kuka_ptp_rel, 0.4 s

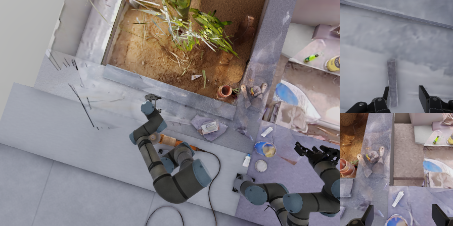R joints -71 -53 -111 -77 81 15, 379 -360 425, 50 1 -87, 2 -100 0, 87. L joints -38 -84 -136 -50 90 40, 324 503 70, 0 0 -100, 21 -98 0, 49. Camera 282 353 1422, 5 2 -100, 30 -95 0

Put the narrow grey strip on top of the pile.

R: GRIP(87.6)
L: PTP_REL {A1 -0.01, A2 -0.01, A3 -0.06, A4 0.15, A5 -0.01, A6 0.04}
L: GRIP(49.0)
